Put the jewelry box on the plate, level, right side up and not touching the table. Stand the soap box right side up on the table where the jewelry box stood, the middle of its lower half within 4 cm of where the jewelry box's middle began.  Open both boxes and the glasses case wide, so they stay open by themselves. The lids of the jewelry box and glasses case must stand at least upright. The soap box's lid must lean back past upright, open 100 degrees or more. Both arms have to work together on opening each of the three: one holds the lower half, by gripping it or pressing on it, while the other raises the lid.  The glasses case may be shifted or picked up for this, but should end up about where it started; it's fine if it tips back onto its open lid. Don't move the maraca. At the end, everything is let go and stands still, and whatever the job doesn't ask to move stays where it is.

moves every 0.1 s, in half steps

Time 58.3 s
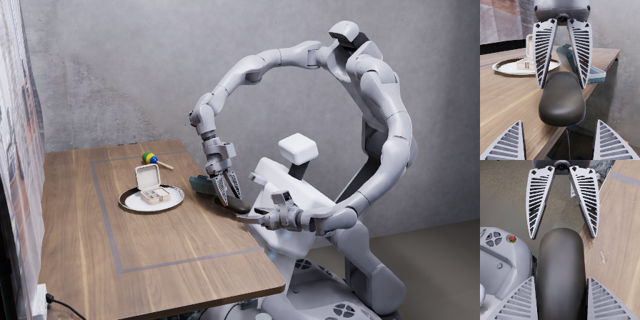C520 R493696672532589469428503431060e513597764 L509704656428526564566501575085e627629624

L484504521
L488504518
L490502515
L492502514
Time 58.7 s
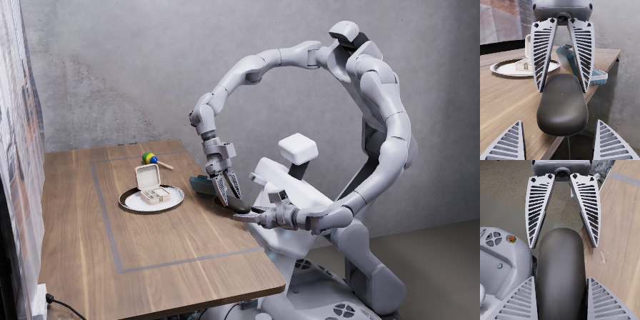C520 R493696672532589469428503431060e513597764 L506704659427526564566501575085e626630625

L494504511
L496504512
L493504512
L493504512
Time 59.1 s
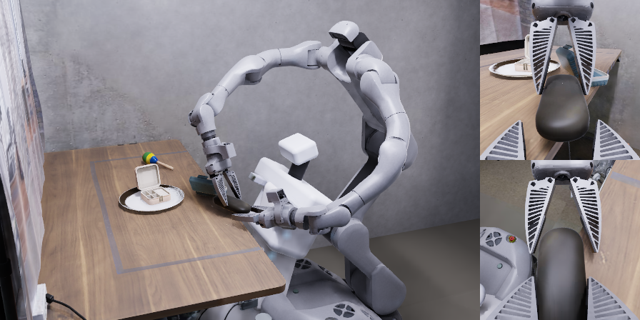C520 R493696672532589469428503431060e513597764 L505704660428526564566500575085e625630625

L496504512
L499504506
L502504505
L502504505
L503504504
